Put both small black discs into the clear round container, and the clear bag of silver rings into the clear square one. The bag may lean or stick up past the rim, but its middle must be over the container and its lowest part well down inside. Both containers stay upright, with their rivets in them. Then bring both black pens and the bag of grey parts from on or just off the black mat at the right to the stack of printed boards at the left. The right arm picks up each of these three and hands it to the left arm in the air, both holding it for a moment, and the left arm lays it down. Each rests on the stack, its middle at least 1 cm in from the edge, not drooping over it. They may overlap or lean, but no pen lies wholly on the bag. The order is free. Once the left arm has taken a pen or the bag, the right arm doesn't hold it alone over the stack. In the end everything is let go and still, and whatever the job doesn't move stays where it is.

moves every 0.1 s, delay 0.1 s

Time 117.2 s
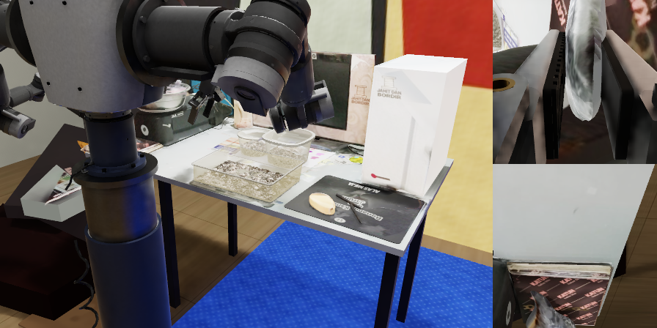C523 R459595554462590521452501412073e520569482 L374619615583551475452586515034e295587557

L500500500500500500540
L500500500500500500528
L500500500500500500517
L500500500500500500505
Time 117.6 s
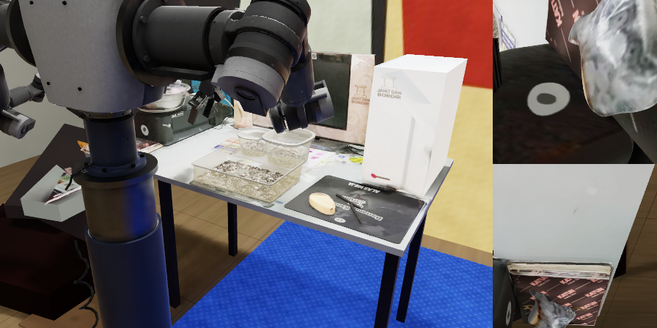C523 R459595554462590521452501412073e520569482 L374619615583551475452586515073e295587557

hold
hold
hold
L502504500502500507500
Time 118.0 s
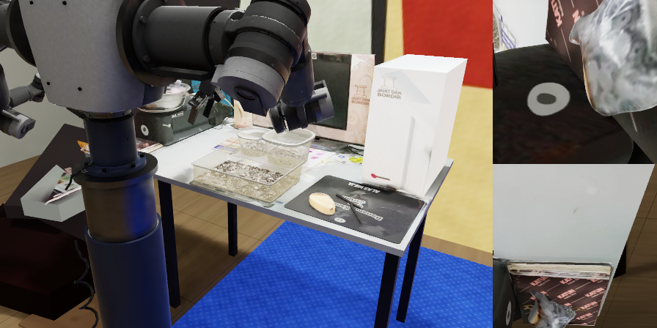C523 R459595554462590521452501412073e520569482 L374619615583551475452586515074e295586557

L504508499504500513500
L503509498505501515500
L501510499505501516500
L499508500505501516500
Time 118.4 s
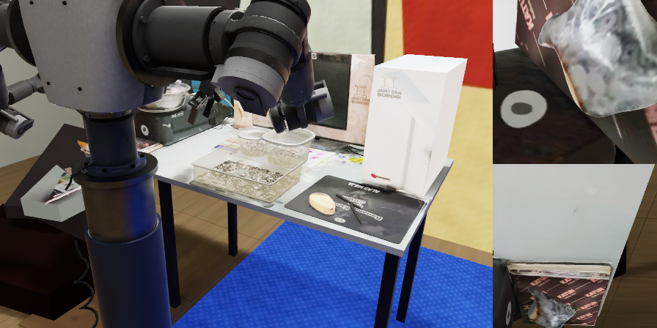C523 R459595554462590521452501412073e520569482 L376624614570568478435573519074e294585558

L498507500506501515500
L496505502506501514500
L494505502505500514500
L492498503503500508500
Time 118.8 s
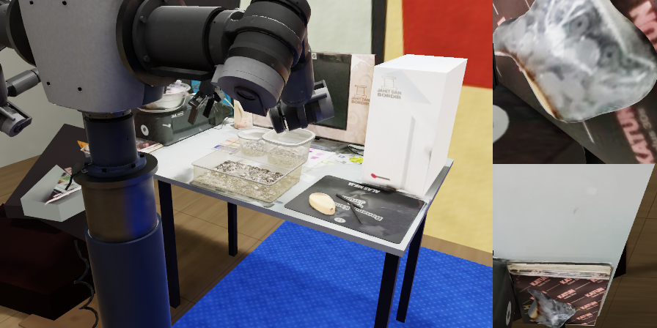C523 R459595554462590521452501412073e520569482 L374627615554583484421556523074e293582561

L491491503
L489490504
L493494503
L496492502500500500460
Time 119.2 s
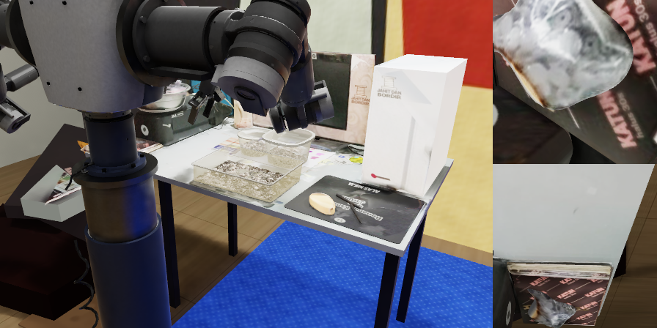C523 R459595554462590521452501412073e520569482 L371624616552584485420554525074e292579562

L497488501500500500460
L498485502500500500469
L498485502500500500488
L498485502
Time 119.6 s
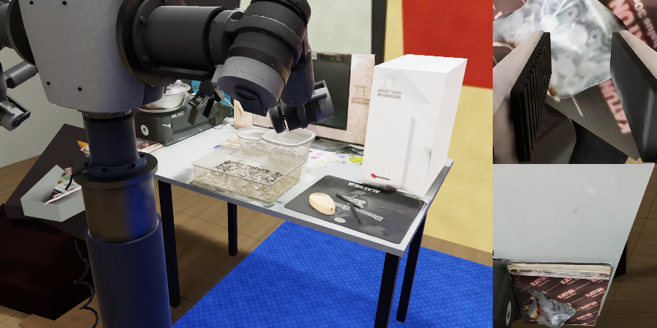C523 R459595554462590521452501412073e520569482 L369619616552584484420554524029e291578564

L498491502
L499497501
hold
hold
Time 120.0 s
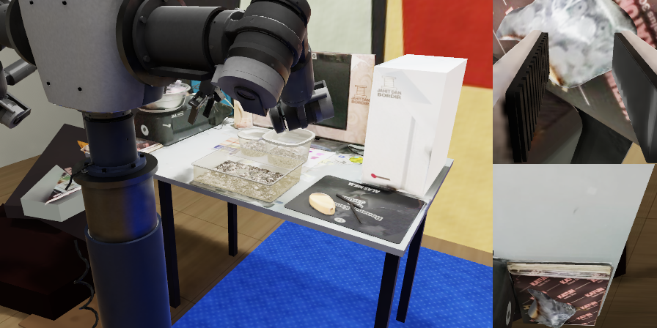C523 R459595554462590521452501412073e520569482 L369616617552584485420554525031e293577566

hold
L514495491501504499500e507503504
L545482469502515498500e526509513
L572467443505526498500e548513524
L579458431510532497500e561512528
L564461436512530498500e559507526
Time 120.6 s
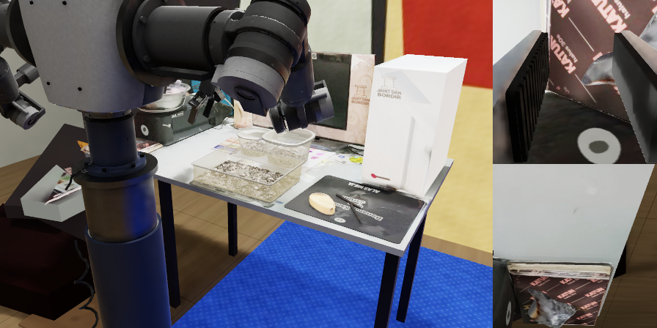C523 R459595554462590521452501412073e520569482 L392605596547585475433553552031e305580571

L539474457509520499500e542502518
L517488483504509499500e519500508
L504497497
hold
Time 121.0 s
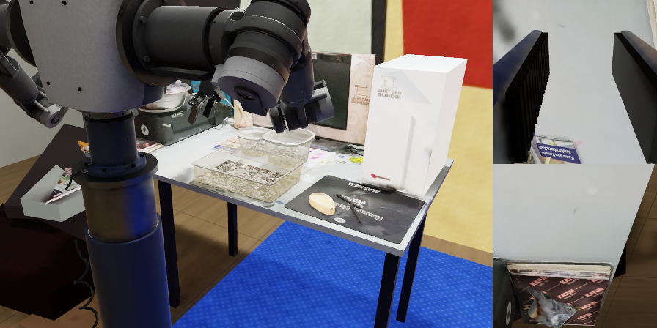C523 R459595554462590521452501412073e520569482 L402598584543586473444549567031e319581577

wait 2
L510501499502503499500e508501502
L536503495505510499500e533502509
L568503486510519499500e565499516
L595497477515528498500e591491519
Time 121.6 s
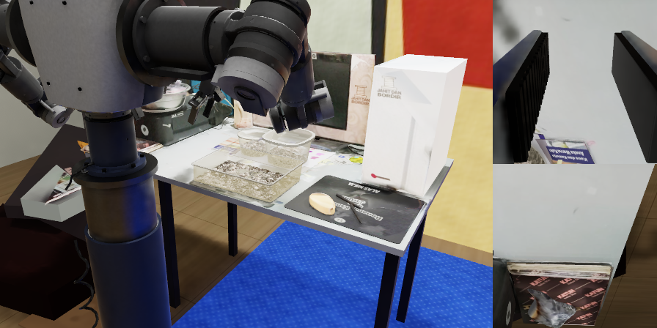C523 R459595554462590521452501412073e520569482 L415600582539588474454543578031e333579580

L608489469521533498500e606479515
L607482463525534498500e608469508
L595477460525531498500e598463499
L574477465522525499500e578464493
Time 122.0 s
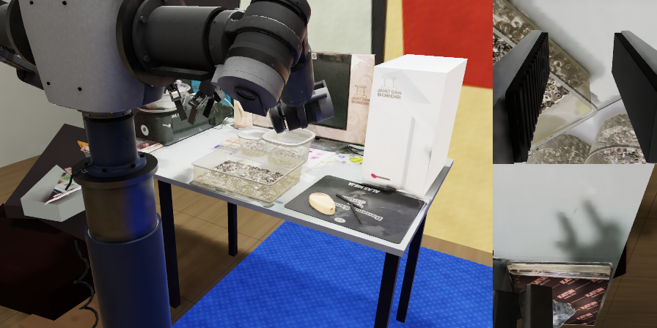C523 R459595554462590521452501412073e520569482 L456595570532594489497513599031e368571583

L546483476515516500500e550474493
L519491488506507500500e521488496
L505497496
hold
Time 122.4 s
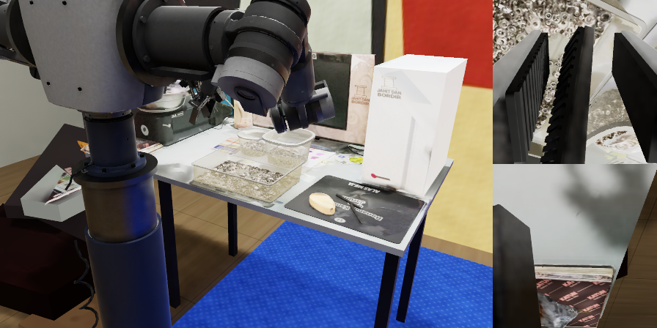C523 R460595554463590521452501412074e520569482 L468591563531595496512500599031e385564582

hold
hold
R500500500500500500460
R500500500500500500460
R500500500500500500460
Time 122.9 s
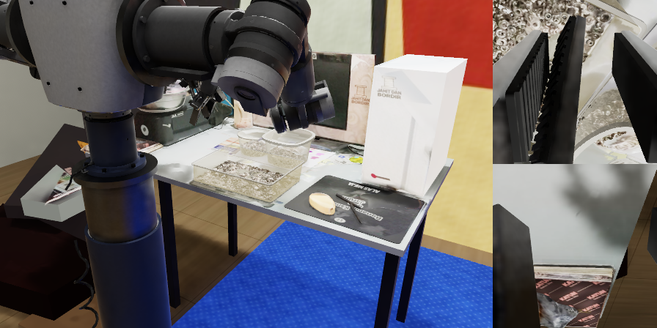C523 R460595555463590522452501412056e520569482 L467591563530595496512500599031e385564582

R500500500499500500476
R495498496498498501493
R493498494498498501500 L501499502
R497499498
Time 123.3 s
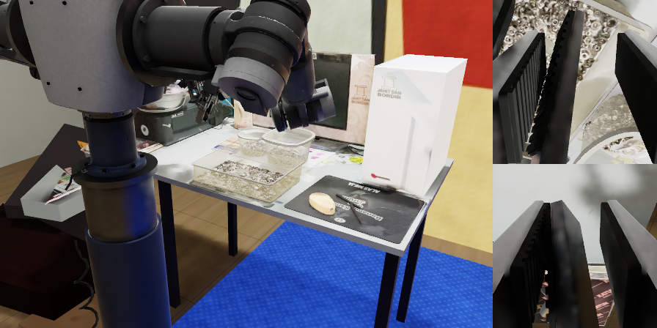C523 R462594557463590522452502412025e521568483 L467592562530595495514501599034e385564581

R498500499 L501499502
L501499502
R499500498 L501500502
L501500502
L501499502
L501499502
L501500502
L501500502
L501499502
L501499502
L501500502
L501499502
L501499502
L501500502
L501499502
L501499502
R499501499500499500500e500499500 L501500502
R502501499501497499500e503499500 L501500502
R506503498502495498500e506499499 L501499502
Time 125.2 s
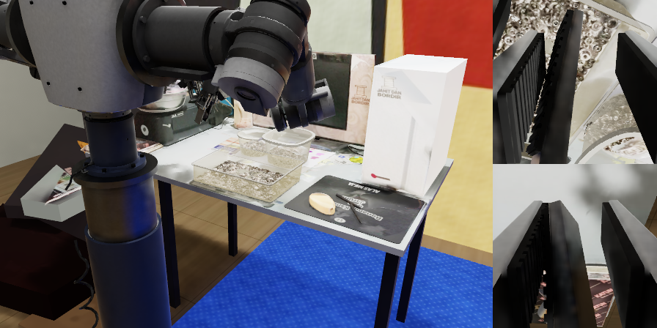C523 R462594557463590522453503412025e521568483 L467592562530595495514501599034e385564581

R510504498502493497500e509499499 L501499502
R514505498503491495500e512498499 L501500502
R517506498504489494500e516497498 L500500502
R522508497505487493500e520497496 L500500502
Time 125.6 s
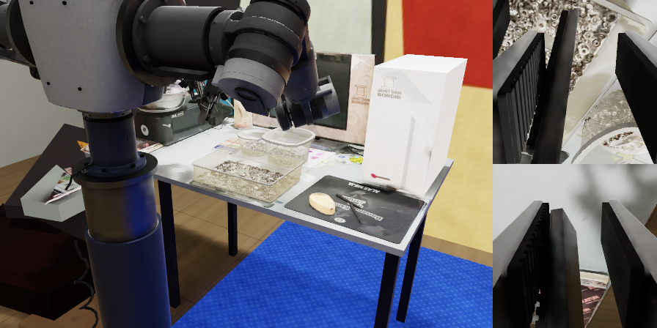C523 R465595556465591522467510406024e525567482 L468591562531595495513501599034e385564581

R525508496506485492500e523497495 L500500502
R528509496506484491500e525496494
R531509495505483491500e527495493 L499500502
R533508495506481490500e528493493
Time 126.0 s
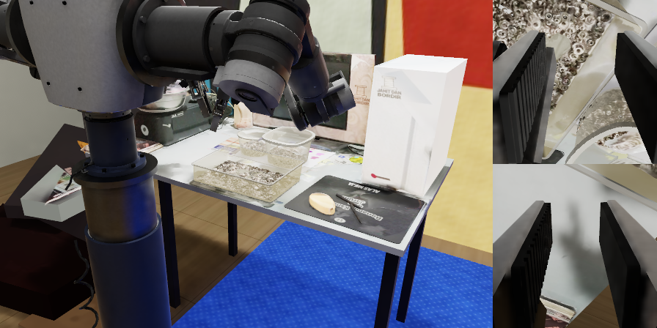C523 R476600553471593521494520402023e535566479 L468591563531595496512500599033e385564582

R535509494506480490500e530492491
R537509492505479490500e531491490
R540509491505478489500e532490489
R541508490504477489500e532488487
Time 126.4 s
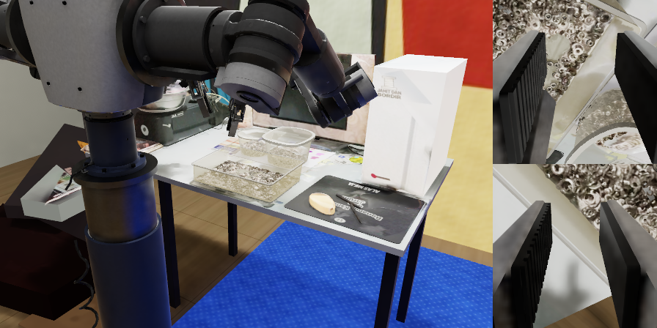C523 R490603550478595520530526408023e547563475 L468591563531595496512500599033e384564582

R542508488503477489500e532487486
R543507487503477489500e533486484
R543507485502477490500e533486482
R543506483502476490500e532485481
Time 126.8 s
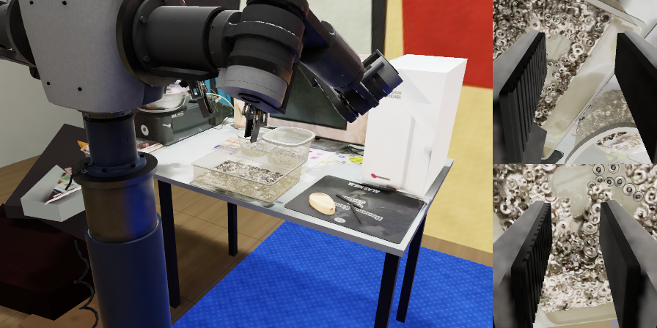C523 R506606544486597518565523427023e560557469 L468591563531595496512500599033e384564582

R543505482501476490500e531484480
R543505480500477491500e529483479
R542504480499478492500e528483478
R541504478499478492500e527483477
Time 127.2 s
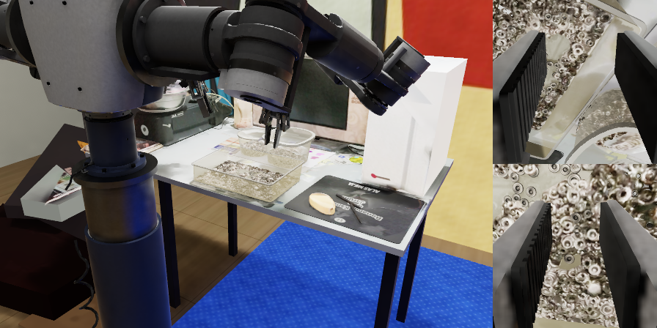C523 R522608536492599514589513457023e571551461 L468591563531595496512500599033e384564582

R539502478499478493500e525483476
R537502477498480494500e523484476
R535502476498481495500e521484476
R532501477498481496500e520485476
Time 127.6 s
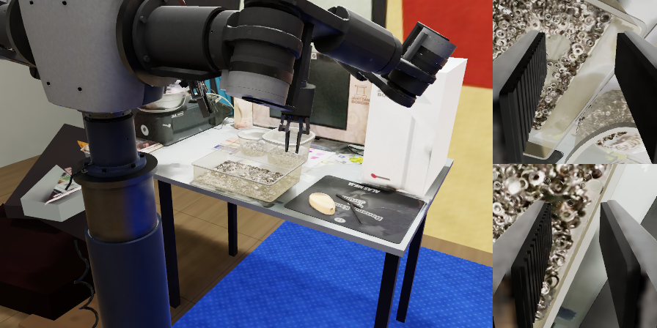C523 R534609528496599510599505485023e580545453 L468591563531595496512500599033e384564582

R530500477498483496500e517485477
R527500478498484496500e515486479
R525500479498485497500e513487480
R522499480498487498500e512488481
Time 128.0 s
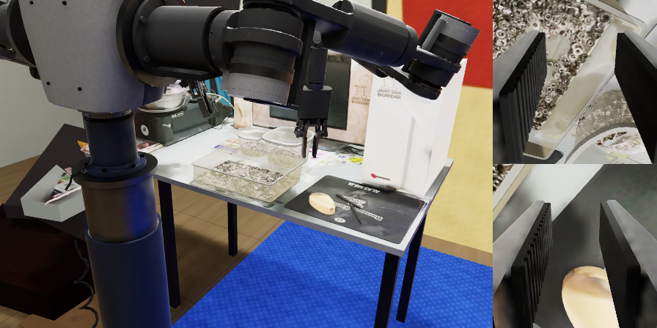C523 R546610517499600506599500515023e587539443 L468591563531595496512500599033e384564582

R520499482498489498500e510489483
R516500484498490499500e508491485
R513499487498492499500e506493487
R511499489499494499500e505494490
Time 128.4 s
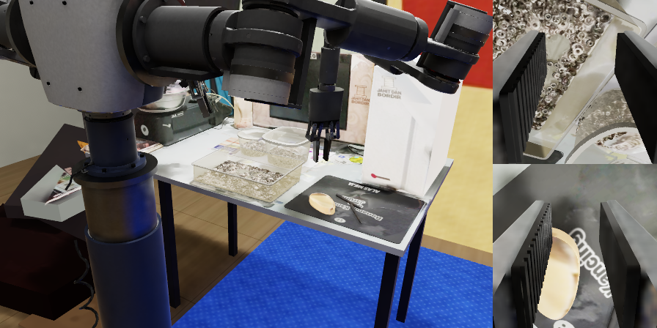C523 R552610511500600503595499530023e590536437 L468591563531595496512500599033e384564582

R507500493500496500500e504496492
R505500495500498500500e502497495
R502499498e501499499
hold
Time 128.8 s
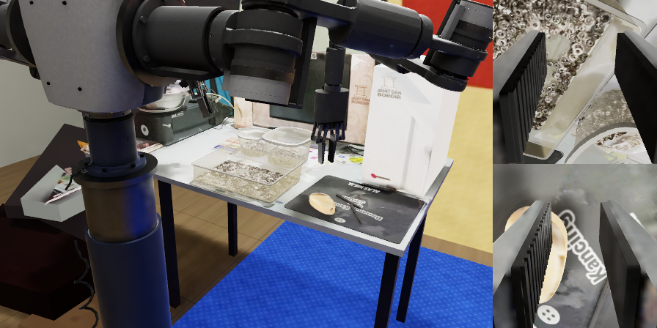C523 R554609509500600503594499534023e591534434 L468591563531595496512500599033e384564582

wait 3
R503506499499498500500e500501499
R510519496499493500500e501504494
R518533492498489500500e503507487
R524542487497487499500e503508484
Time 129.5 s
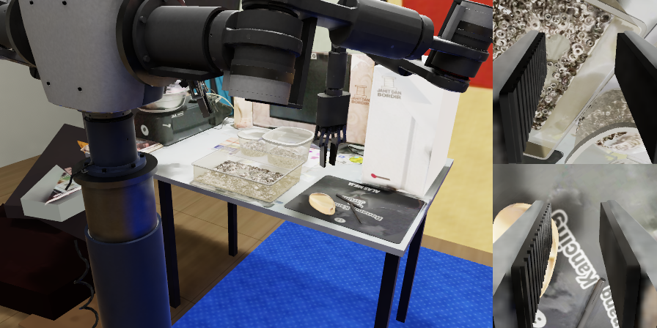C523 R558616508500600502589499545023e592535432 L468591563531595496512500599033e384564582

R523540485497488499500e503508485
R516527487498493500500e502505489
R507511493e501502494
R502503498
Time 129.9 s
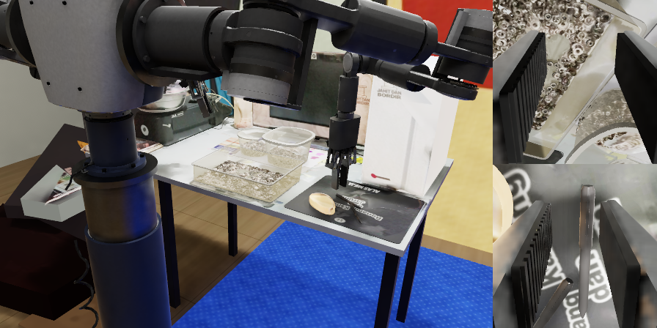C523 R564627503501600500584500555023e593537428 L468591563531595496512500599033e384564582

hold
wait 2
R501506499500498500500
R502511499500497500500
R502514498500497500500
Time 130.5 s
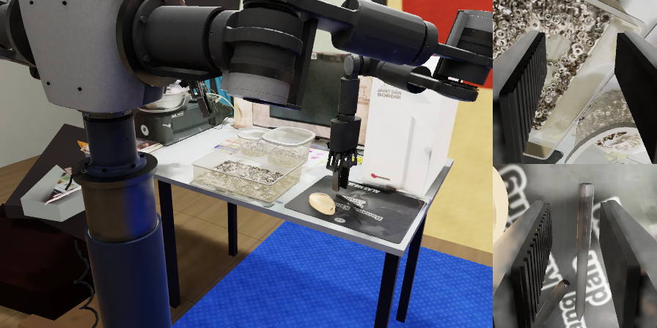C523 R564629504501600500582499557023e593538427 L468591563531595496512500599033e384564582

R502514498500497500500
R502513498
R501512499
R500509500
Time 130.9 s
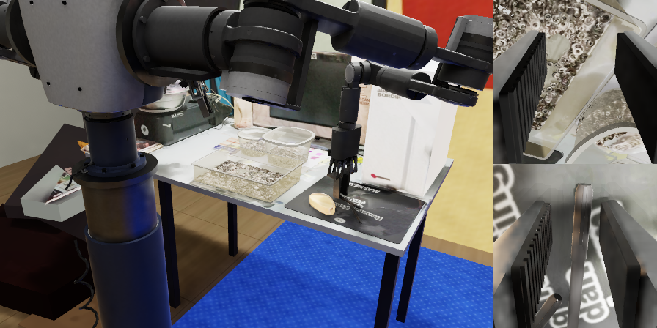C523 R565635503501600500581499559023e592540427 L468591563531595496512500599033e384564582

R499506500
R499503500499500500495
R500501499499500500495
R500500500500500500492
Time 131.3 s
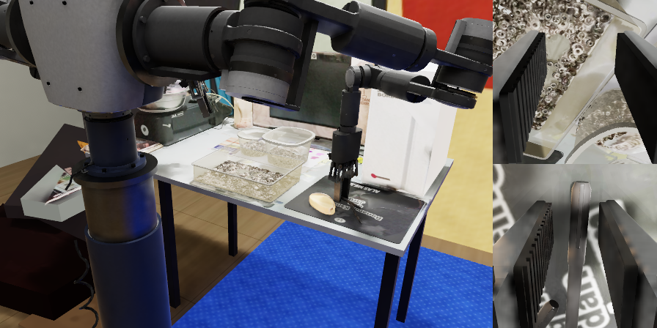C523 R566636503501600500581499558018e592541427 L468591563531595496512500599033e384564582

R499500500500500500492
R500501499500500500492
R500501500500500500495
R499500500500500500495
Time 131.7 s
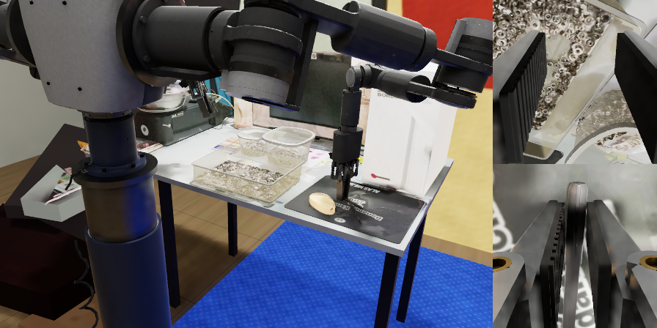C523 R567636504501600500581499558009e592541427 L468591563531595496512500599033e384564582

R499500499500500500495
R499501499500500500495
R500501499500500500495
R500500499500500500495
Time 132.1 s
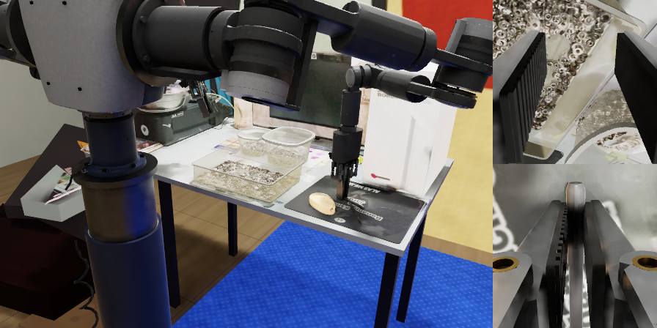C523 R567636504501600500581499559007e592541427 L468591563531595496512500599033e384564582

R499494499500500500506
R499489499
R500486501
R501485502
R501484501
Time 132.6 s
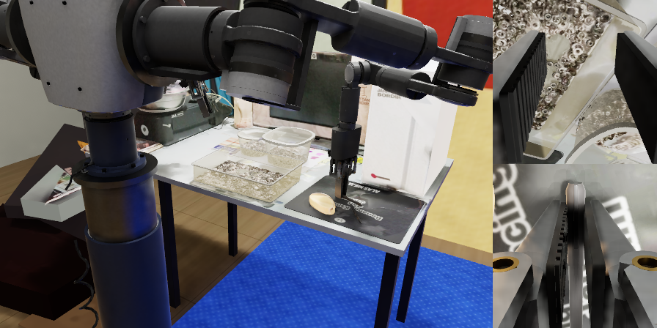C523 R565632503501600499581500559007e593539427 L468591563531595496512500599033e384564582

R501484501
R501485501
R501488501
R500494501
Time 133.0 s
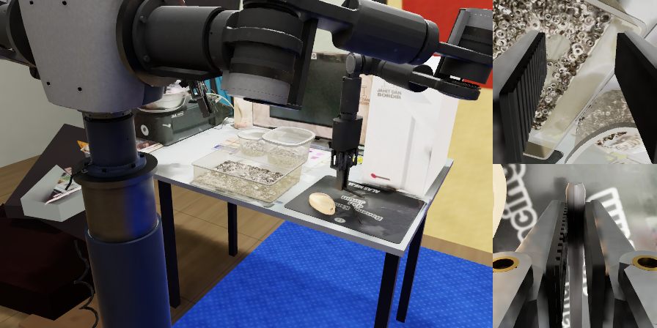C523 R565626503501600499581500559007e593537427 L468591563531595496512500599033e384564582

hold
hold
hold
R495494504501503499500e499501504
R484480513503509498500e496502512
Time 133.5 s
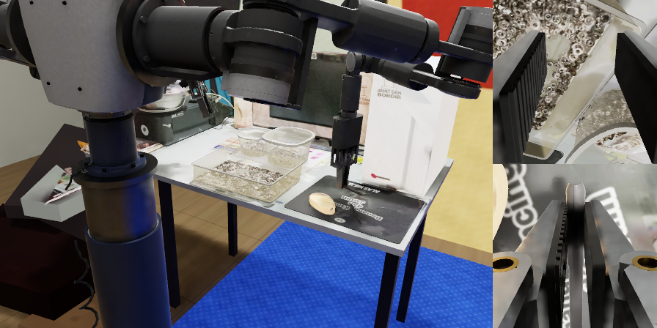C523 R565625503502600500582499557007e593537428 L468591563531595496512500599033e384564582

R476471519505511497500e494503518
R479475517505508498500e495502516
R489488509503503499500e497501508
R497497503
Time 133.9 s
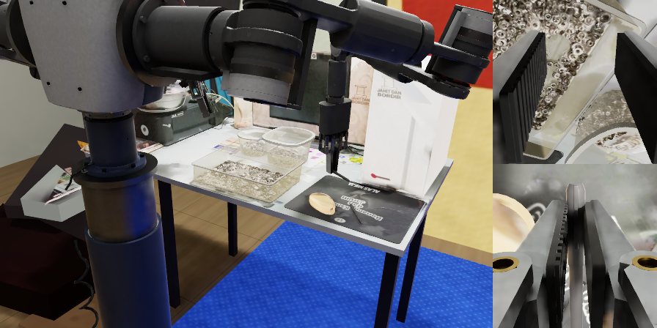C523 R558616509505600505589493546007e592537432 L468591563531595496512500599033e384564582

hold
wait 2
R499500502e499501502
R497500507501502500500e497503506
R494499515502505499500e495507511
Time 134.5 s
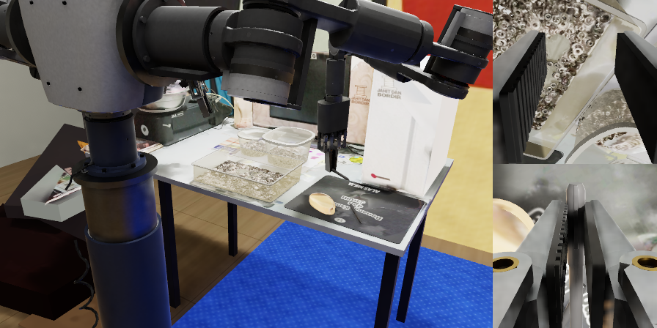C523 R558615510506600506589492545007e591538434 L468591563531595496512500599033e384564582

R490498522504508499500e491510517
R485497529505510500500e488513521
R482496533506512500500e484516526
R476495538507514500500e480519530
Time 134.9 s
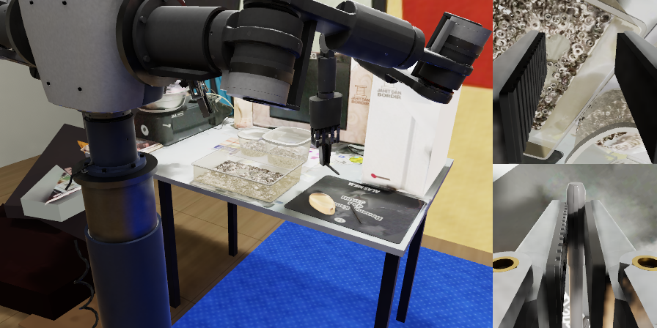C523 R554614521509599512595488529007e586543442 L468591563531595496512500599033e384564582

R471494541507516502500e476522533
R467493543508518504500e471524534
R464491543509521505500e467525534
R460490542509523506500e463525534
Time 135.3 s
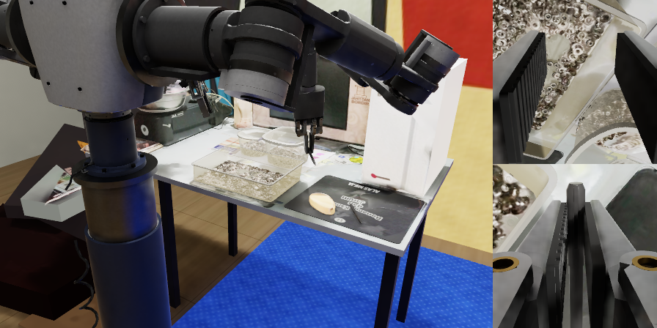C523 R543611539511597521599490498007e575552455 L468591563531595496512500599033e384564582

R456490540508524508500e458525534
R454490537507526511500e455525532
R454490533506527512500e452524529
R454490529505528513500e449522526
